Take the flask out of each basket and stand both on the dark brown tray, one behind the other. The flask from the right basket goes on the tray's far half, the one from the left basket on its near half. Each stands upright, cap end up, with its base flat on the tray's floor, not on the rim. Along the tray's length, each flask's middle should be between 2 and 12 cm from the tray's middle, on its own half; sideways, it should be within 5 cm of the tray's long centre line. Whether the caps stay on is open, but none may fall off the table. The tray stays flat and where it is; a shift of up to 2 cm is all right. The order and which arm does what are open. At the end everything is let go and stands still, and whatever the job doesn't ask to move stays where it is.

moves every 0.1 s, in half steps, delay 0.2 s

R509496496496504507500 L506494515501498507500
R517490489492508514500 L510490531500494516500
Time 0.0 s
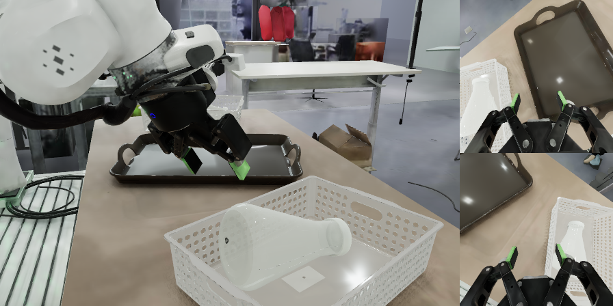C520 R499559382541585534578486439082e395449301 L470561490552586497473513405081e340450499

R534486484487512520500 L522486551501490523500
R540490481485516523500 L525488558499490527500
R543498480484516525500 L528494561500490530500
R545498481484516525500 L527494563500490530500
R543500480485516526500 L526498560500490530500
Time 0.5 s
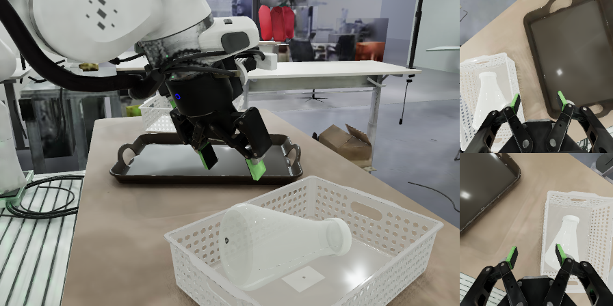C520 R507557377526595519572493431082e402450305 L474559504531595501479507402081e348451500

R544500479484516525500 L525500562500490530500
R541502479484514525500 L525500562500490530500
R540502481484514525500 L528500561500490530500
R543504480485516526500 L526502560500490530500
R544506479485516526500 L528504561501490530500
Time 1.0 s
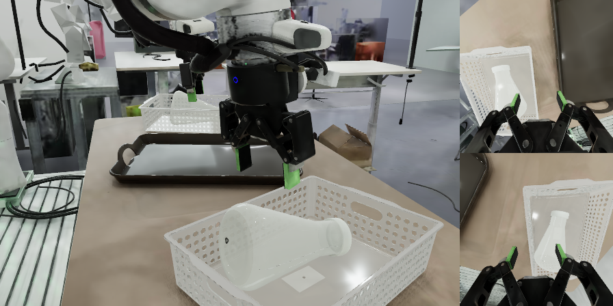C520 R517558371505600503562499422082e418454313 L480559520505600502488502401081e366455502

R543508480484516525500 L527504563501490530500
R539506483485514523500 L525504558501490528500
R524502490489508515500 L517502535500494516500
R521502491493508512500 L514500528499496513500
R515504490492510514500 L508500527498496515500
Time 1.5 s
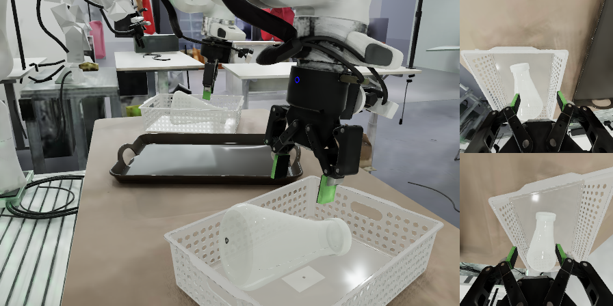C520 R526561367485598491553501415082e435461320 L486561534483598502495501400081e386464506

R522506489492508514500 L513504535497494517500
R522506494494506510500 L516508525499496513500
R512500495495506509500 L510502515500496509500
R509498496496504507500 L506498515501498507500
R511504497497504505500 L505500516499498506500
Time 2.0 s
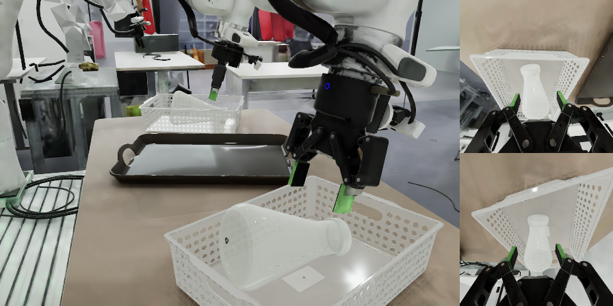C520 R530562365475596487547500412082e443467323 L488563540471596500500500400081e395472509

R508506498497504505500 L507504513499498506500
R506502497496504507500 L508502511501498507500
R508502498496504507500 L506502510501498507500
R508502498 L504500509
R504500500 L502500505
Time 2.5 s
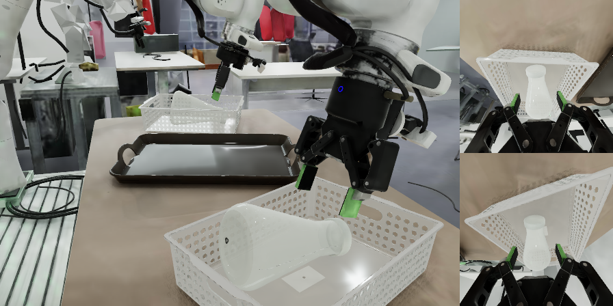C520 R532563364470594485545500410082e447471325 L489564543466594500501500400081e400476510

hold
hold
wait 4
R499520502 L501520498
R498540503 L499540497
R500562504 L504560497500498500500
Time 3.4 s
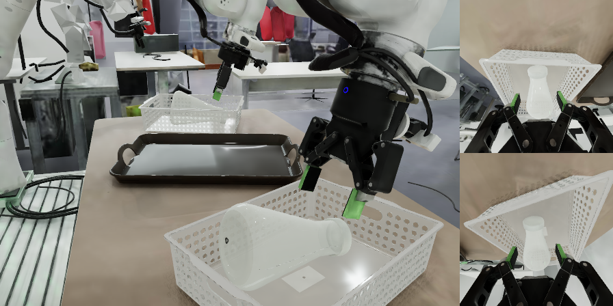C520 R532565364469594485544500410082e449473325 L489566544465594500501500400081e402478510

R501564503 L504562497
R501548503501500498492 L503548499498498499492
R500534500501500498492 L503534499499498497492
R500518500500500500460 L502516501501500498460
R502510501500500500460 L503508499500500500460
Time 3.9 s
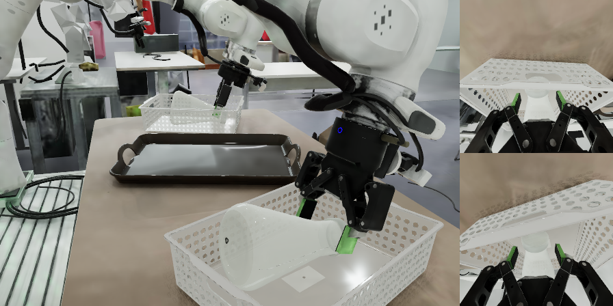C520 R531578364469594485544500410072e451475326 L489578543466594499502500400072e403480511

R503506502500500500460 L502504501500500500460
R502504501500500500460 L502504501500500500460
R502502501500500500460 L502502501500500500460
R502500501500500500460 L502500501500500500460
R502484501500500500460 L502484501500500500460
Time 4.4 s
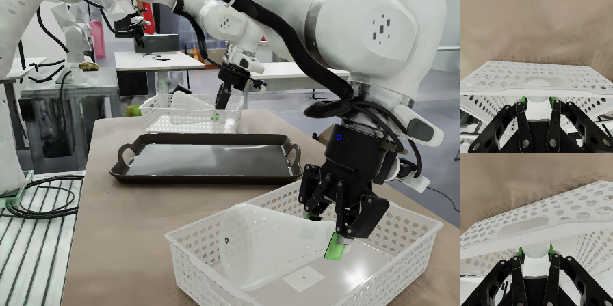C520 R532579364469594485544500410048e451475326 L489579543465594499502500400048e403480511

R499468502500500500460 L503468499500500500460
R497442505506498497490 L500442496496502495490
R495430509510494494490 L498430492493506492490
R493432512519490490490 L494430485488510484490
R494444515523488488490 L495442481483514481490
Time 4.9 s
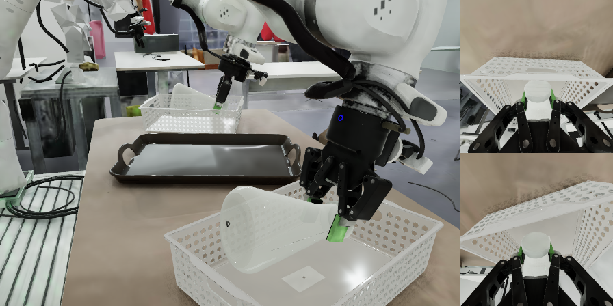C520 R532566366473596489547504412048e446470324 L489566542470595497498496400048e398475510

R494452519524488486490 L493452476482514479490
R491450525523486488490 L494452474482514479490
R491460529520488488490 L495460472485512482490
R494470524517492491490 L494468474487508486490
R496490511509496496490 L498488487493504492490
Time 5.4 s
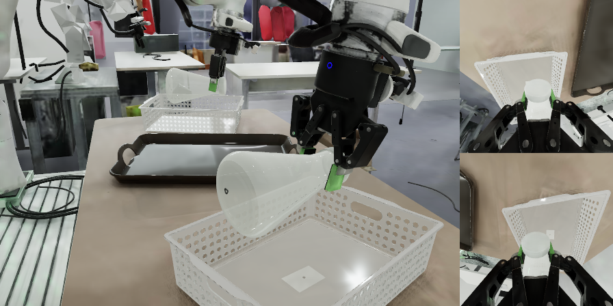C520 R530553373484598506558515420048e437462319 L488553535486598485484483403048e388466510

L500498496
R501504498
hold
hold
hold
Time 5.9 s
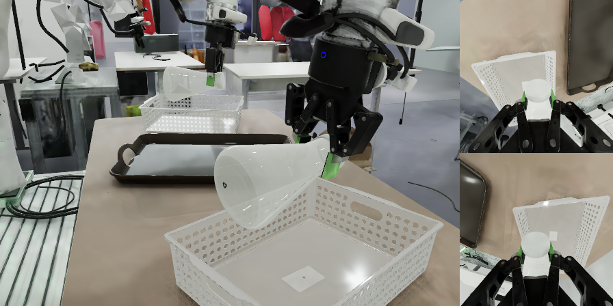C520 R530552374485598509559516421048e435460318 L488552534488598484483482403048e385464510

hold
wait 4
R499478506507496495490 L500486496496504495490
R499458511514492492490 L499470493492508489490
R489442524522490489490 L494450485486512483490
R485444535525488489490 L490446474482514479490
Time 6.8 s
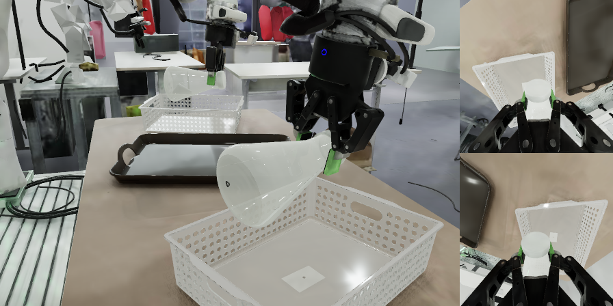C520 R530548375488598513562518424048e432459317 L489549534491598481479480404048e382462510

R486456550526488487490 L491452463480514478490
R485462551523488488490 L488460459482514479490
R484470557523488488490 L488468452484514480490
R483474559523488488490 L489470450482514479490
R482478561523488488490 L486476447482514479490
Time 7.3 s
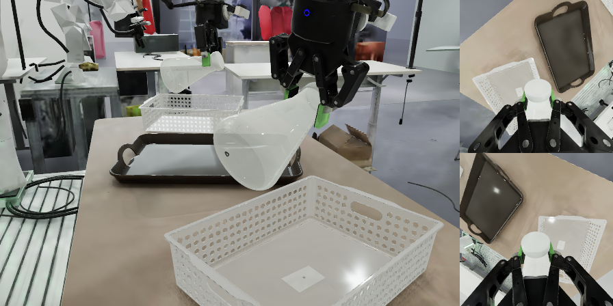C520 R527535389497593536574526438048e423455314 L487536523508593464459470414048e370456508

R482480561523488488490 L488478448482514479490
R484484562523488488490 L485482444482514479490
R483486564523488488490 L486484442482514479490
R483490564523488488490 L485490444484514480490
R482490565526488487490 L486490442482514479490
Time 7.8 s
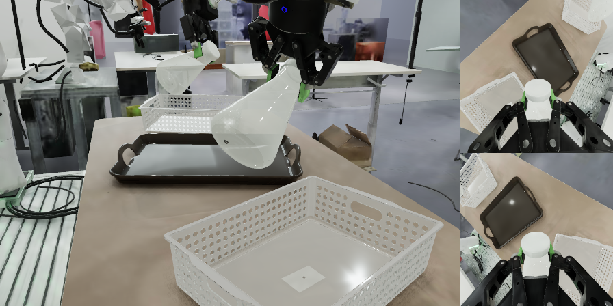C520 R523530404502585552583528452048e419453314 L484530510518584449443466425048e362453505

R483494564526488487490 L487494440482514479490
R483496564523488488490 L486496442482514479490
R482498565523488488490 L486498439482514479490
R484500566523488488490 L486498439482514479490
R485502565525490489490 L486502439482514479490
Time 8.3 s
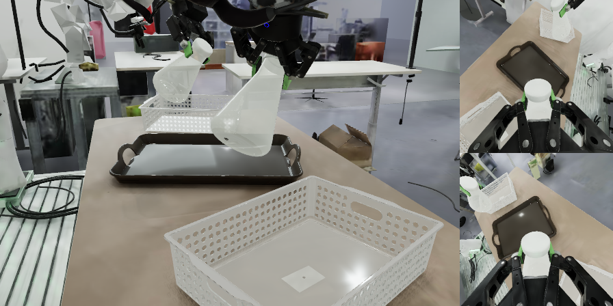C520 R518528422503572570591527468048e419454316 L481528494525570433427468439048e355451503

R486502566525490489490 L487504440482514479490
R485506567526488487490 L486508442482514479490
R485508567524488486490 L485510444482514479490
R486510566523488488490 L485512444482514479490
R486510566523488488490 L486514442481514480490
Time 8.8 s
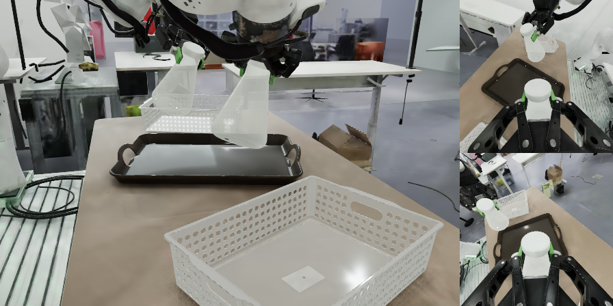C520 R514530439502554584596521484048e423456320 L478530478527553420414476455048e354451502

R487516564526488487490 L487520445481514480490
R487522564526488487490 L488524448482514479490
R488526559523488488490 L488530452482514479490
R488528558523488488490 L490532453482516479490
R495516534516494493490 L496520475490508490490
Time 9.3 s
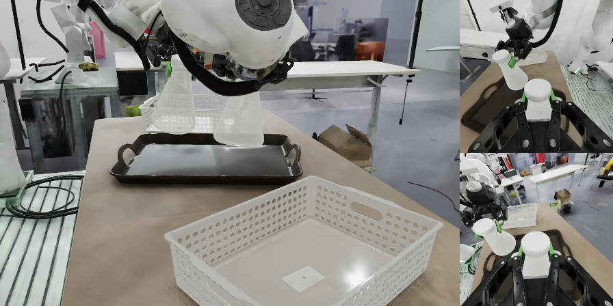C520 R510535456497536593599511499048e431461326 L474535464523534409405487471048e358452502

R496520523513496493490 L498522483491506491490
R495518522514494492490 L495518484489508487490
R492530527515492494490 L493532480488510489490
R501524514509496496490 L499522490493506492490
R502510508506498497490 L500508496496504495490
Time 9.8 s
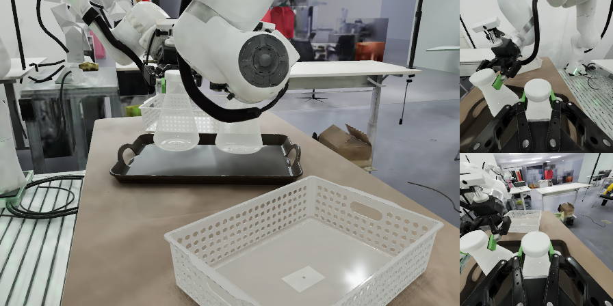C520 R507543464492524597600504507048e438467330 L473543458518522404402496480048e366454503

R497508505506498497490 L497510498496502495490
R494518506506496497490 L497518498496502495490
R501518503506496497490 L498514499495502497490
R501506503 L498504499
R501506503 L500506500
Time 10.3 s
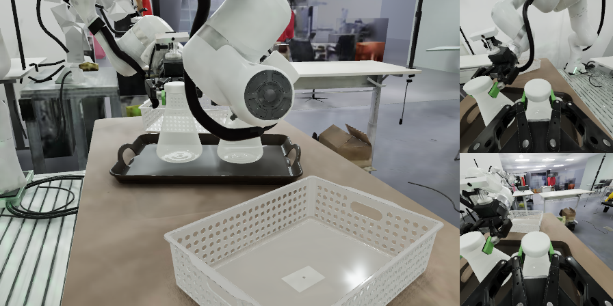C520 R507547465490518598599500510048e443470331 L473546457517518403401500483048e372456504

R499512502 L498510499
R499516502 L498512499
R499512502 L498510499
R500512500 L498506499
R500512500 L498506499
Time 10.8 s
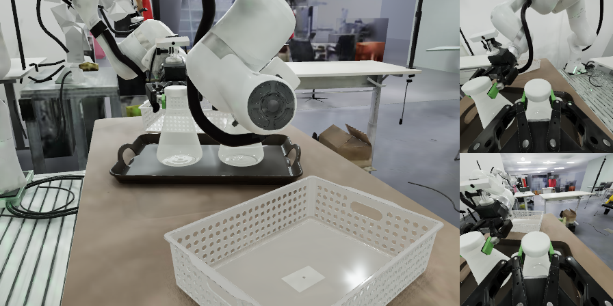C520 R507548465490517598599500510048e444472332 L473548457517517403401500483048e373457505

R500512500 L498506499
R500512500 L498506499
R500512500 L498506499
R500512500 L498506499
R500512500 L498506499
R500512500 L498506499
R500508500497500501534 L499504502502502501534
R499506497497502501534 L499502502502502501534
R499502497497500501534 L498500503502500501534
R497494498500500500527 L498494503500500500527
R501492487500500500518 L496492511500500500519
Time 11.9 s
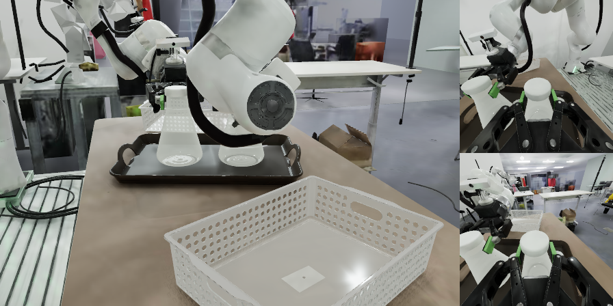C520 R508548465490518598600500510063e444471331 L473549457516518403401500483062e374457505

R500496475500500500510 L495492522500500500511
R503490458 L491486541
R500484450 L488478550
R500474450 L489466549
R498468455 L490460543
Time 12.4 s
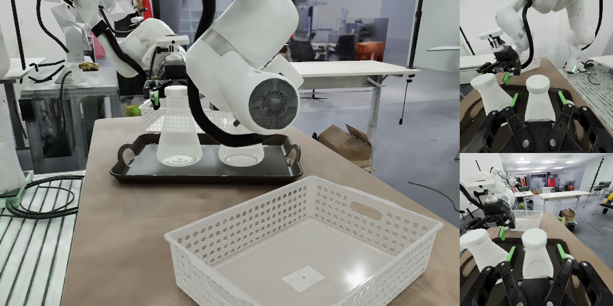C520 R509545458491518598600500509082e441468328 L472546465517518403401500483082e372456506

R498454467 L492448530
R498444474 L492440523
R498466487 L494462510
R496494495 L496488503
R497512498 L498504499
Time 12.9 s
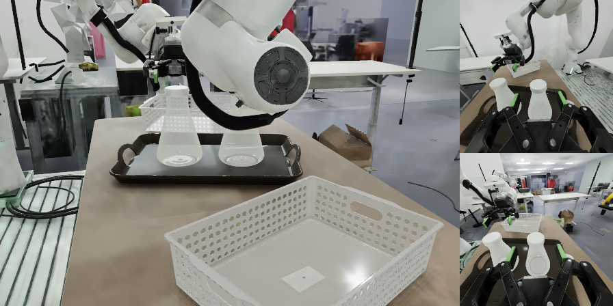C520 R509534450491518598600500510082e436462323 L470535472517518403401500483082e367455507

hold
L498494499
hold
hold
hold
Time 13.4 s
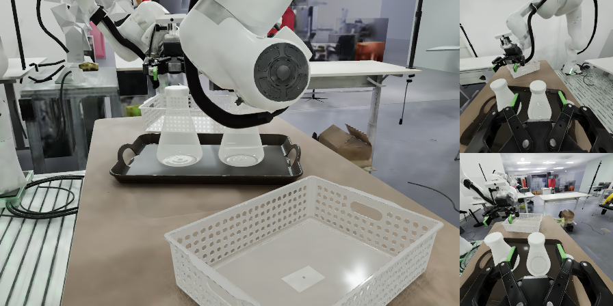C520 R509535450490518598600500510082e435462323 L470535472516518403401500483082e366454507

hold
hold
hold
hold
hold
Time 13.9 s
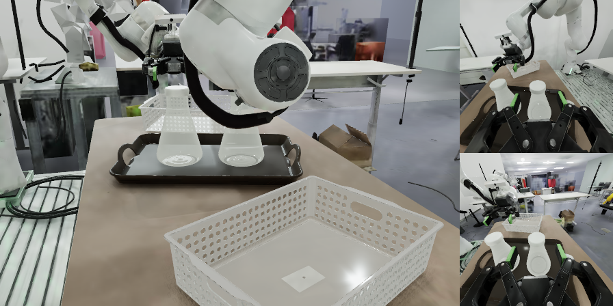C520 R509535450490518598600500510082e435462323 L470535472516518403401500483082e366454507

hold
hold
hold
hold
hold
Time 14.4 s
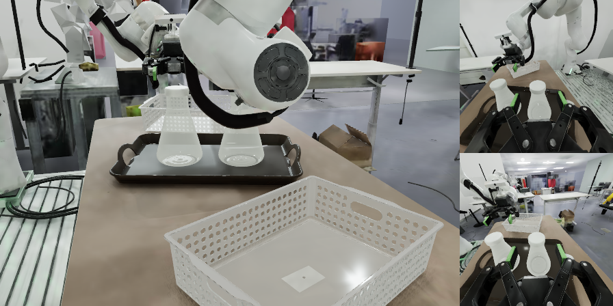C520 R509535450490518598600500510082e435462323 L470535472516518403401500483082e366454507

hold
hold
hold
